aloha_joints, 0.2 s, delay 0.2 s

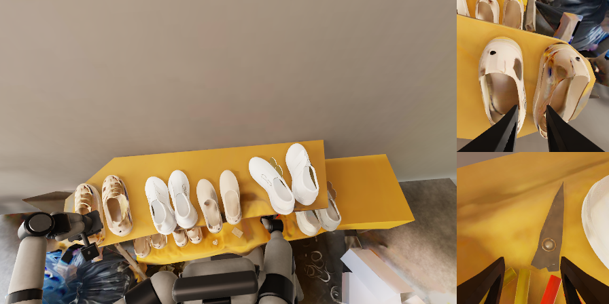R joints 36 20 6 -118 24 25 19, 383 -293 42, 74 -26 -61, -34 -94 -1, 51. L joints -84 111 -70 -111 -41 -73 -47, 212 443 446, 9 15 -99, -38 92 10, 26. Camera 12 -40 1313, 47 -2 -88, -9 -100 -2
[-1.457, 1.939, -1.228, -1.934, -0.718, -1.271, -0.824, 0.29, 0.628, 0.356, 0.099, -2.065, 0.410, 0.429, 0.332, 0.57]

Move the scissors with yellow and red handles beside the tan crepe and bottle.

[-1.457, 1.939, -1.228, -1.934, -0.718, -1.271, -0.824, 0.30, 0.595, 0.208, 0.149, -2.023, 0.320, 0.474, 0.316, 0.58]
